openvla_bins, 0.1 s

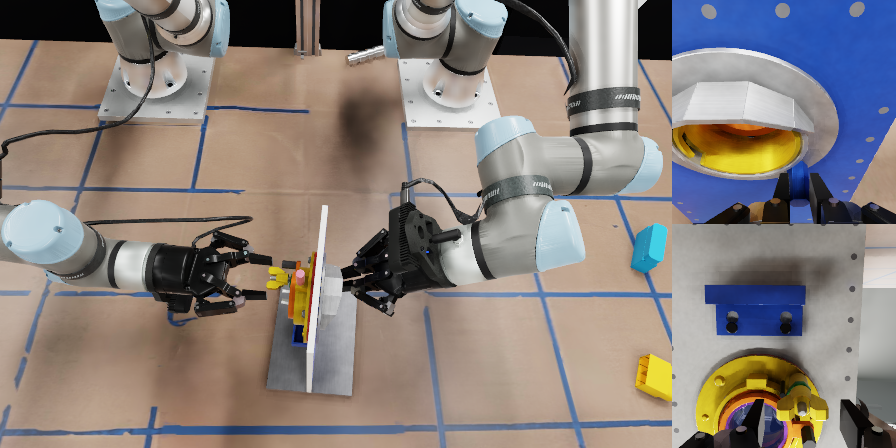R -110 84 674, 100 9 1, 8 -86 50, 53. L 10 87 665, -81 25 54, 7 -86 50, 16. Camera 814, 6 -49 -87

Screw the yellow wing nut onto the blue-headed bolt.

128 128 128 128 128 128 153 128 128 128 128 128 128 1
